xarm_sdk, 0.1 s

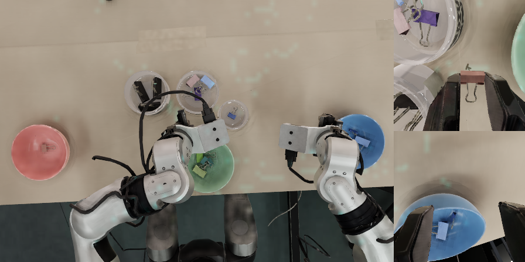R 317 -267 99, 18 -24 -95, 97 -10 21, 49. L 331 22 89, 22 -12 -97, -96 -21 -19, 17. Camera 338 -4 722, -2 1 -100, -3 -100 -1
right.set_servo_cartesian([317.0, -267.1, 98.7, 167.5, 12.5, 81.3])
right.set_gripper_position(509)
left.set_servo_cartesian([331.2, 21.9, 89.0, -168.9, -9.0, -79.5])
left.set_gripper_position(182)

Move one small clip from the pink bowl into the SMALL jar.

right.set_servo_cartesian([293.5, -332.9, 97.8, 170.0, 9.3, 65.3])
right.set_gripper_position(518)
left.set_servo_cartesian([347.4, -48.5, 89.3, -164.5, -10.1, -87.1])
left.set_gripper_position(0)
